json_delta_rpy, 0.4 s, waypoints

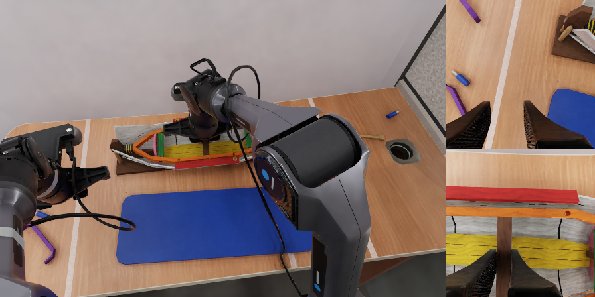R 396 -4 65, 28 0 -96, 0 -100 0, 14. L 262 258 120, 32 12 -94, 24 -97 -4, 32. Camera -31 6 646, 56 -7 -83, -12 -99 0

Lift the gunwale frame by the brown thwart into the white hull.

{"right": {"position": {"x": 0.3, "y": 0.1, "z": -0.5}, "rotation": {"roll": 0.0, "pitch": -0.1, "yaw": -0.1}, "grip": 0.30}, "left": {"position": {"x": 0.1, "y": 0.0, "z": 0.0}}}
